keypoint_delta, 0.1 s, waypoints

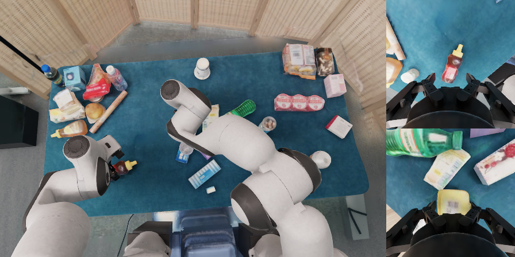R -5 1064 368, 21 96 16, -72 26 -64, 85. L -332 989 90, -5 100 -7, 69 -2 -72, 85. Camera 1100, 0 97 24, 100 0 0

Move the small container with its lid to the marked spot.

R518496521460531473457485466 L497499504493498497495498487
